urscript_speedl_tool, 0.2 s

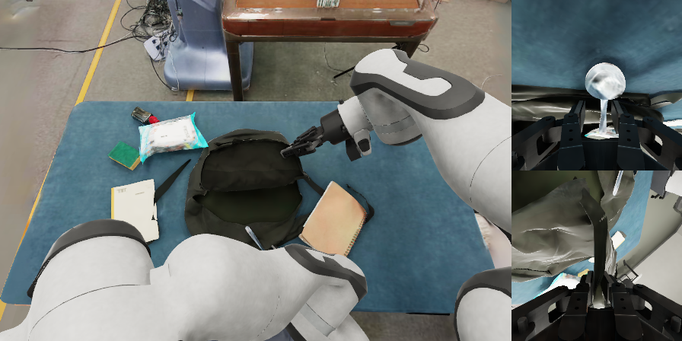R 70 628 332, -82 55 -18, -24 -60 -76, 11. L 22 820 94, -48 61 64, -80 0 -60, 32. Camera 855, -2 91 40, 100 2 0

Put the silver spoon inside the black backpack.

speedl(in_tool([0.000, 0.000, 0.000, 0.00, 0.00, 0.00]), a=5) # right
rq_move(255) # right
speedl(in_tool([0.005, 0.019, 0.004, 0.00, 0.00, 0.00]), a=5) # left
rq_move(159) # left
